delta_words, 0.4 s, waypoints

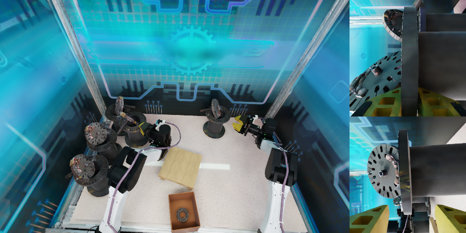R 376 743 652, -83 1 55, -1 100 -4, 43. L -181 706 576, -82 0 57, -1 100 -2, 13. Camera 895, 1 73 68, 100 -1 0

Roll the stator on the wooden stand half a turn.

R tipaway 0 close 1 L right 1 down 3 away 1 tipnear 1 close 13
